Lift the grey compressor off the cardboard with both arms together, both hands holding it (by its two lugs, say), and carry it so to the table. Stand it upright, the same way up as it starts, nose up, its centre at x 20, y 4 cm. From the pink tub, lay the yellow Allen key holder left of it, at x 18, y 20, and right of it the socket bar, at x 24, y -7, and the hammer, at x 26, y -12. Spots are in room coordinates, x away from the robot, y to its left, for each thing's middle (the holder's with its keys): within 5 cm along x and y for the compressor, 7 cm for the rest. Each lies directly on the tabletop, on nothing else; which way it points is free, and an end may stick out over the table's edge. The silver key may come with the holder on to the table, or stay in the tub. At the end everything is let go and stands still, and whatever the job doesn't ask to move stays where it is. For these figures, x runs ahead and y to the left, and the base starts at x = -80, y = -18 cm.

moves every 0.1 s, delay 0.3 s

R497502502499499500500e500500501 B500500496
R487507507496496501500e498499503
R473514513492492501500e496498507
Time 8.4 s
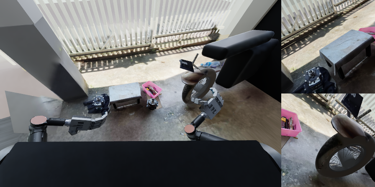C552 R617658367482569570402494481142e617631264 L391686337472539588596505529144e376637249 E500552

R461519517488489501500e494497510
R449523519486486501500e492496512
R438525517484482500500e491495515
R429526513482479499500e491494515
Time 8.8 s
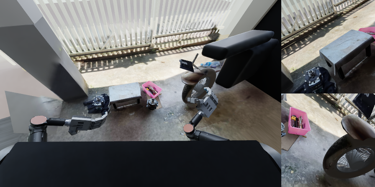C552 R608664371476576561404491473141e616630266 L391686337472539588596505529144e376637249 E500552

R423526506483477497500e489493516
R421525498483474495500e489492517
R421523490484472494500e490492516
R425520483486473493500e489492516
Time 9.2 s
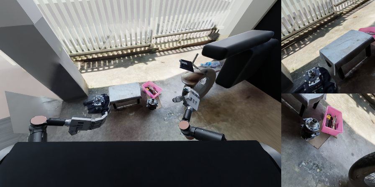C552 R579676377464589529415482450142e612628272 L391686337472539588596505529144e376637249 E500552

R432518477487473492500e489491515
R440515472489473492500e491492513
R450513471491476492500e492492512
R459511472492479493500e492493510
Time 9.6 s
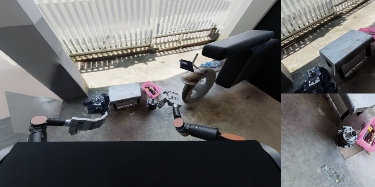C552 R545687371470595491440474424142e607624279 L391686337472539588596505529144e376637249 E500552

R469508476494482494500e494495508
R479505481496487496500e496496506
R488502489498493498500e498498503
R496501497e499499501
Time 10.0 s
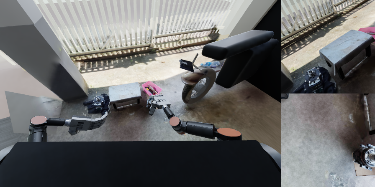C552 R525693358489595470467468411141e604621283 L391686337472539588596505529144e376637249 E500552

hold
hold
hold
hold
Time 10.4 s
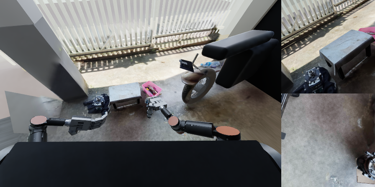C552 R520694354495594467474467409141e603620285 L391686337472539588596505529144e376637249 E500552

L502501501e501500501
L508504504501503502500e502500503
L516508507503506504500e505499506
L524511510504509506500e507499508
L531513512505513508500e509498511
L538513514507516510500e511497513
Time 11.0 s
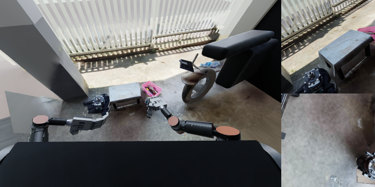C552 R520694354495594467474467409141e603620285 L393687338474537589596507526144e377637250 E500552

L545513514510519512500e512497514
L551512513512523514500e513496515
L556510512514527516500e514494518
L559507511518532517500e515493519
